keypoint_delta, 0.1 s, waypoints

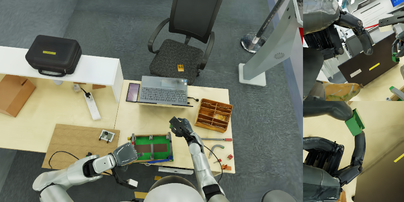R 139 1140 423, -73 64 24, 29 -3 96, 19, tips 28 113 124, 18 139 134, 2 107 74, -19 110 78, -39 109 74. L -62 1011 209, 23 93 30, -76 36 -55, 46, tips 55 -105 119, 61 -158 129, 28 -105 68, 7 -114 72, -12 -119 68. Camera 1320, 1 89 46, 100 -1 0

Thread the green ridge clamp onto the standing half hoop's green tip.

R473473488481470499465471464r500500500 L516494481501492542508473536t500500500i500501500r500500500
